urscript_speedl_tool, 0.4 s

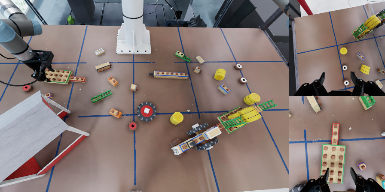R -537 632 419, 0 100 0, 1 0 -100, 72. L 791 443 388, 1 99 -10, -99 3 16, 87. Camera 700, 4 90 42, 100 -5 0

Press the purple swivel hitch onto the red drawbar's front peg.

speedl(in_tool([-0.050, 0.150, 0.017, 0.00, 0.00, -0.56]), a=5) # right
rq_move(94) # right
speedl(in_tool([0.000, 0.000, 0.000, 0.00, 0.00, 0.00]), a=5) # left
rq_move(0) # left
